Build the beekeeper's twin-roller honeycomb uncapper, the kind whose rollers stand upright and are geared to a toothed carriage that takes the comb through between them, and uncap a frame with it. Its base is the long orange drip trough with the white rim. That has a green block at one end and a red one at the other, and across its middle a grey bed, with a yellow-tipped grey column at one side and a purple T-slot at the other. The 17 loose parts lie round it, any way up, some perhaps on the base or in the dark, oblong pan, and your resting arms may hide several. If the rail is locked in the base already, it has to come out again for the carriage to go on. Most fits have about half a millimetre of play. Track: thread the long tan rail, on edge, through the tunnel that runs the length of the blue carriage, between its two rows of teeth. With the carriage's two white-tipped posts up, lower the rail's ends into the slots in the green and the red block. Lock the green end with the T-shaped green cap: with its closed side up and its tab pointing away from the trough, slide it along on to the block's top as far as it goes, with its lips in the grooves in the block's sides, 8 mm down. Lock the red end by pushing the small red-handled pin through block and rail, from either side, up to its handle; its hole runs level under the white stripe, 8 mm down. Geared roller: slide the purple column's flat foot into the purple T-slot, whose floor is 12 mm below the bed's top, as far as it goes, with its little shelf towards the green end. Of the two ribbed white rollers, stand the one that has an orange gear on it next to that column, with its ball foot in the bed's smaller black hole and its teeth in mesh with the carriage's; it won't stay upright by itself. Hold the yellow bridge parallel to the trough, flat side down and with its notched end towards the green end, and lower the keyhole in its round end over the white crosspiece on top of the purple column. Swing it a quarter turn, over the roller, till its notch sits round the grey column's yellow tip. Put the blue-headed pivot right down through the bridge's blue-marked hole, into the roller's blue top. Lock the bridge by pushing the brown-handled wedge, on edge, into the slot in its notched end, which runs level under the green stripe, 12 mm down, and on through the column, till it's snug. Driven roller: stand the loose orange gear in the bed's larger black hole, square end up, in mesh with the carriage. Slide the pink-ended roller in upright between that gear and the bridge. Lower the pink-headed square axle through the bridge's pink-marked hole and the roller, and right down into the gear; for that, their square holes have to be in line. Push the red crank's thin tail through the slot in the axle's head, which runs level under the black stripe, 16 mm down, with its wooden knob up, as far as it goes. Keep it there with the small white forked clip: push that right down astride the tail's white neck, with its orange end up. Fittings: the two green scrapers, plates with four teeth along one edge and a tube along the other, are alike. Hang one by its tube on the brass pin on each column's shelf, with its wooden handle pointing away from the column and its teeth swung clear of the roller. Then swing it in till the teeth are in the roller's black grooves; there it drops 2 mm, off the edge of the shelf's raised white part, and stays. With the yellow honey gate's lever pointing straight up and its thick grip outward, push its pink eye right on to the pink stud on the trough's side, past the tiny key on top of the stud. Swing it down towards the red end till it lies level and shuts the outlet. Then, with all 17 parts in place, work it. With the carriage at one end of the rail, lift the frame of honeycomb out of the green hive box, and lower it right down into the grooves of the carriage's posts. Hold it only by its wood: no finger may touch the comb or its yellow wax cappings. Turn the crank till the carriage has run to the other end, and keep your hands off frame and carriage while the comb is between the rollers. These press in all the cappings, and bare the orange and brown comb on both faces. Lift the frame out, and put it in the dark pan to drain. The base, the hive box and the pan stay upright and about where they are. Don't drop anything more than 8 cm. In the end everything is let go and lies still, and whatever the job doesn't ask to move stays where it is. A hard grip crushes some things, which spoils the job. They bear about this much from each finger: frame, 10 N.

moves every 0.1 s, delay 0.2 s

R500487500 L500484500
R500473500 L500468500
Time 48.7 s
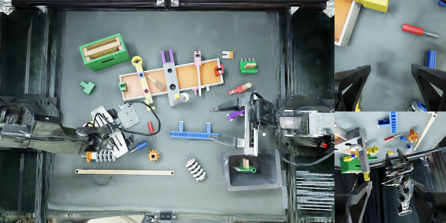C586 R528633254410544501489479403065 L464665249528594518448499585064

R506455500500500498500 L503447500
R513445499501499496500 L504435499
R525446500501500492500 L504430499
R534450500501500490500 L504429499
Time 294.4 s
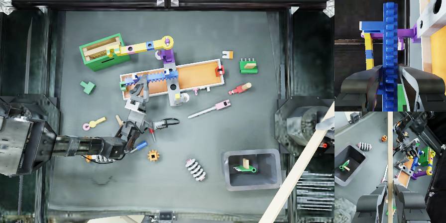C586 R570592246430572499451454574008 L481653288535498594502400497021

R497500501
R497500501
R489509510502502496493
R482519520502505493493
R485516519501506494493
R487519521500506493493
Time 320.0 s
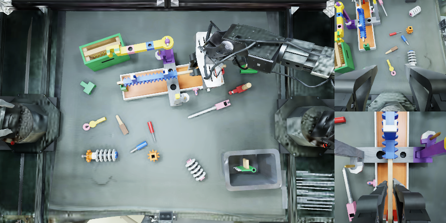C586 R514651290473596494485502599008 L419596253568573502500497600041

L504500500
L504500500
L504500500
L503500501
L502500500
hold
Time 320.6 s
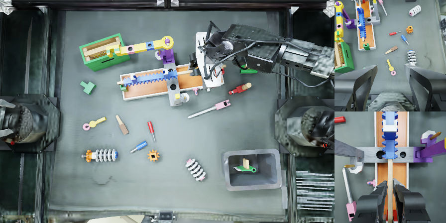C586 R514651290473596494485502599008 L420596253567574502500497600041

hold
hold
hold
hold
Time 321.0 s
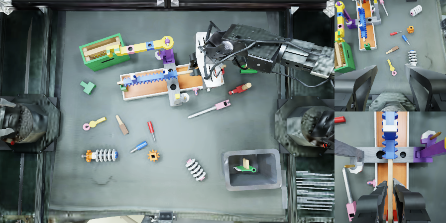C586 R514651290473596494485502599008 L420596253567574503500497600041

hold
hold
hold
R500507501500500501493
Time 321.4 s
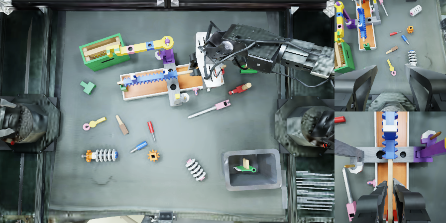C586 R514651290473596494485502599008 L420596253567574502500497600041

R499511501
R499513501
R499509501
R500507502500499501493
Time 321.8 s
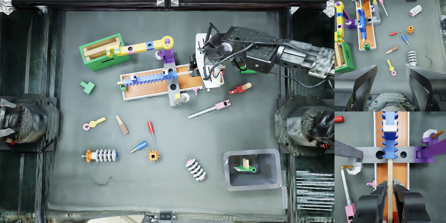C586 R514654290472596494486502599008 L420596253567574502500497600041

R500507502
R500509502
R500508502
R500509501500499501493
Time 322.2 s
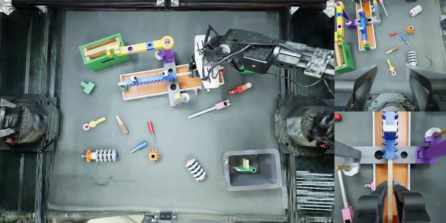C586 R514657290472596494485502599008 L420596253567574502500497600041

R500506501
R500503502
hold
hold
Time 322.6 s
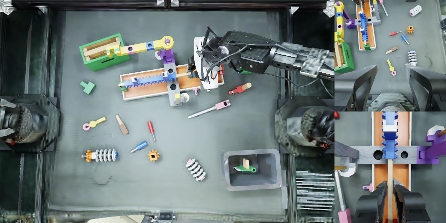C586 R514659290471595494485501599008 L420596253567574502500497600041

hold
hold
hold
hold
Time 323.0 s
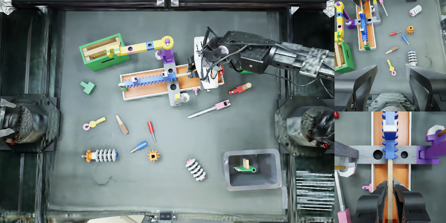C586 R514659290471595494485501599008 L420596253567574502500497600041

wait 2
R501503499
R501505499
R501506500500501501493
R501507500
R500507500
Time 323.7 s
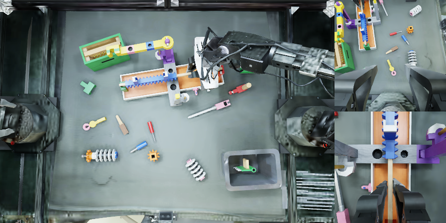C586 R514661290470595494485501599008 L420596253567574502500497600041

R500508500500501501493
R501505499
R502503499
R502501500
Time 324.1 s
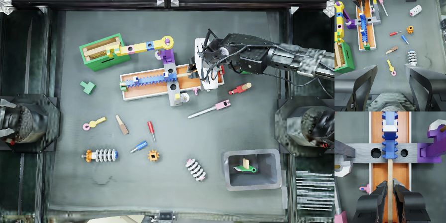C586 R514663290469595495486501599008 L420596253567574502500497600041

R503501499
R502501499
hold
hold
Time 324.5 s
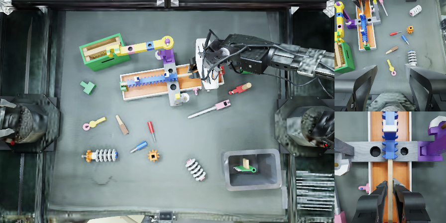C586 R515663291469595495486501599008 L420596253567574502500497600041

hold
hold
R501501500499499499493
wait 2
R500501502500500498493
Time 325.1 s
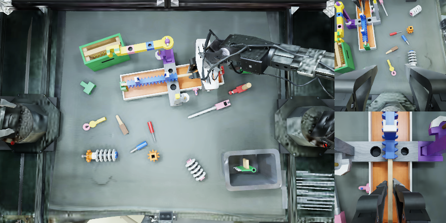C586 R515663290469595494485501599008 L420596253567574502500497600041

hold
hold
R500501501501501498493
R500502500
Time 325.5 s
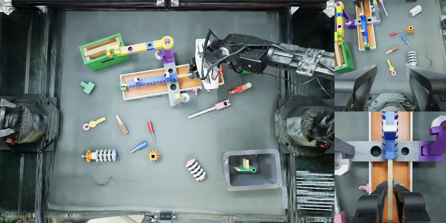C586 R515664290470595494485502599008 L420596253567574502500497600041

R500501500501499499493
R500501501
R499502501500500499493
R499502501
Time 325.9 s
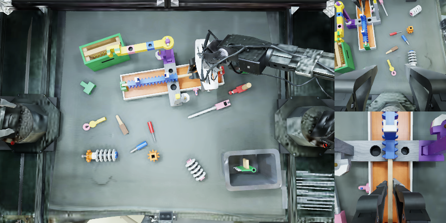C586 R515664290471596495485501599008 L420596253567574502500497600041

R499502500500500498493
R499502500
R499502500501500498493
R499502501
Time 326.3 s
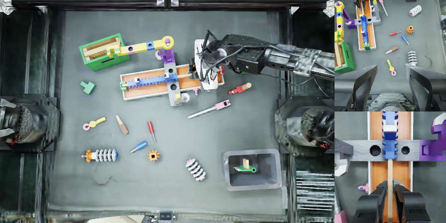C586 R515665290473596494485502599008 L420596253567574502500497600041

R499504501501500498493
R499504501
R498504501
R498504501
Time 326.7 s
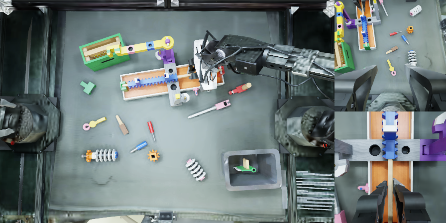C586 R515665290474596495485501599008 L420596253567574502500497600041

R498504500
R499504500
R499504500
R499504500
R499504500
R499504500
R499504500
R499502500
R500500501
R500501500500500500514
R499500501500500500506
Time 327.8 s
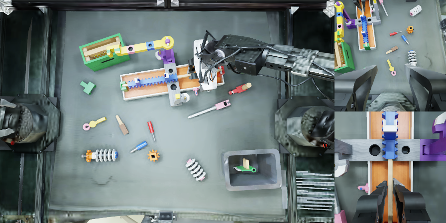C586 R515665290475597495485501599008 L420596253567574502500497600041

hold
hold
R498500502
R498499501
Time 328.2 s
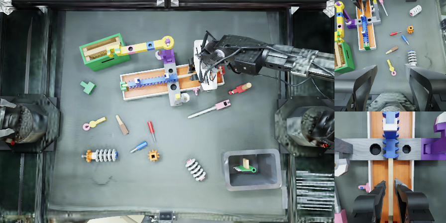C586 R515665290475597494485502599014 L420596253567574502500497600041

R498499502
R490499500
R483498499
R478497498
R478497496
R480497496
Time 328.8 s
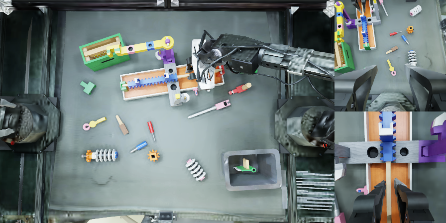C586 R512666291476597494487503599014 L420596253567574502500497600041

R486497497
R489497498
R490497498
R490497497
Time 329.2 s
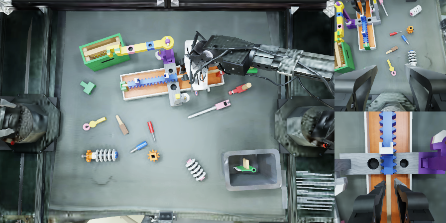C586 R508666290476597494486502599014 L420596253567574502500497600041

R489497497
R489497497
R488497497
R489497497
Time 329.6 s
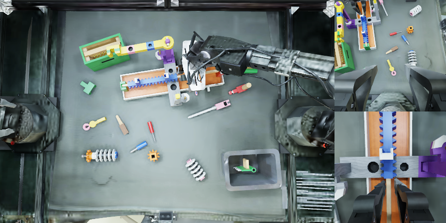C586 R507666290476597494486502599014 L420596253567574502500497600041

R489498497
R491497498
R492497498
R493498498
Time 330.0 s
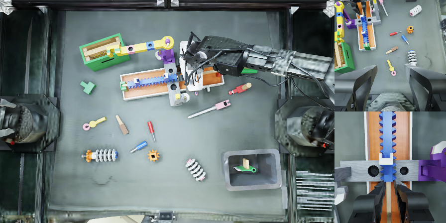C586 R505665289476597494486503599014 L420596253567574502500497600041

R493498498
R493498498
R493498498
R493498498
R494498497
R493497498
R493498498
R494498497
R493498497
R493498498
R494498498
R494498497
R494498497
R493498498
R493498498
R493498497
R494498497
R494498497
R493498497
R493498498
R493498498
R494497497
R494497497500500500500
R494497497
R494497498
R494497498
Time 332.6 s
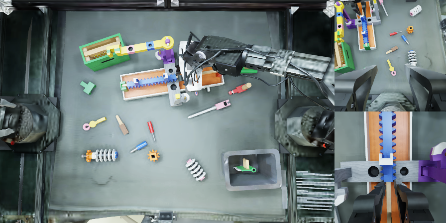C586 R505665289477597494487503599014 L420596253567574502500497600041

R494497498
R494498498
R494498498
R494497498
R494497498
R494497498
R495498498
R496498498
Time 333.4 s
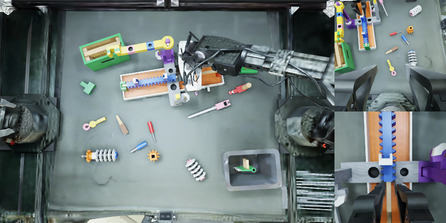C586 R505665289477597494487503599014 L420596253567574502500497600041

R496498498
R496498498
R496498498
R496498498
R496498498
R496498498
R496498498
R497498498
R498499499
R498499499
R498499499
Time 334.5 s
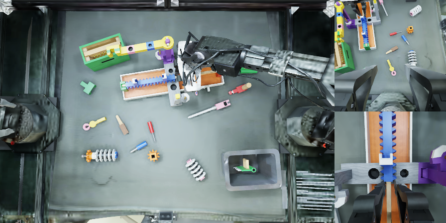C586 R504665289477597494487503599014 L420596253567574502500497600041

R498499499
R498499498
R498499499
R506487500 L504505504496495502500
R513476500 L507510508491489504500
R516463500501499501500 L508513513489483505500
R517458500501499502500 L507514510489486505500
R518459499501498501500 L506513506490490504500
R518460496502497502500 L506513508491488504500
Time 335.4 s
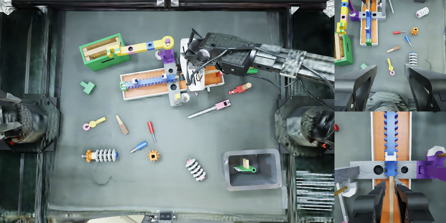C586 R506655288475597494485502599014 L422599256563577504486507599041

R518461493503497503500 L505513508491488504500
R517461489503496504500 L505513507491490504500
R519463486503495504500 L504513509491488504500
R519465483503494504500 L504513509491487504500
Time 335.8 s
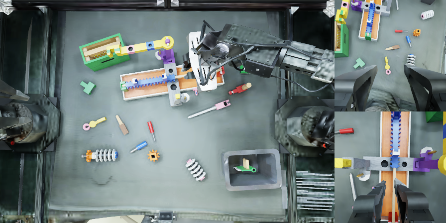C586 R510640286471596496482498598014 L424602259560580504472516595041

R519466482503494504500 L504513508492488504500
R521468482504493504505 L504512509492488504500
R522470482504493504505 L503513509492488504500
R523471481504493504500 L503513509492488503500
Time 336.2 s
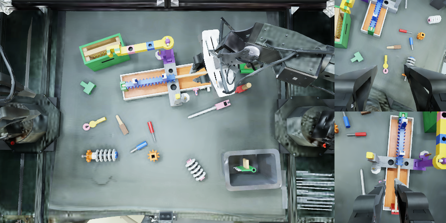C586 R516627279465593498475493597015 L426606262555583504457524587041

R524473481504494504500 L502513509492488503500
R525474480504494504500 L502512508492487503500
R526476480504493504500 L502513508491487504500
R528477481504493504507 L502513508492488503500
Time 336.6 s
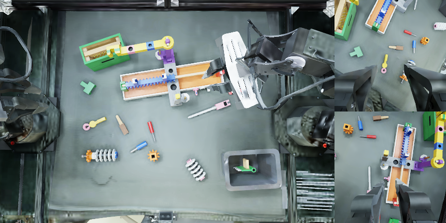C586 R523615272458591500469486594018 L428610265551586504444530577041

R529479480504493504507 L501514509492487503500
R529481480504493504500 L500513509492487503500
R530484480504493504505 L500512508492488503500
R531486481504493504500 L500513508492487503500
